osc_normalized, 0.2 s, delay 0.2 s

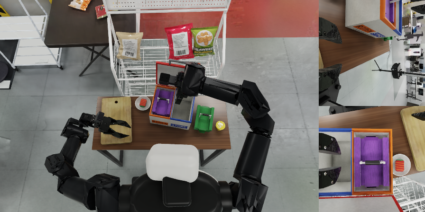R 497 -58 235, 3 14 -99, 97 -22 0, 27. L 362 222 109, -20 -89 -41, -98 22 0, 47. Camera 9 43 1347, 38 0 -93, -3 -100 -1

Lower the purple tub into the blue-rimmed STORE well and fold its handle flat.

[0.026, 0.082, 0.014, 0.014, 0.005, 0.008, 0.40, 0.000, 0.000, 0.000, 0.000, 0.000, 0.000, -0.02]
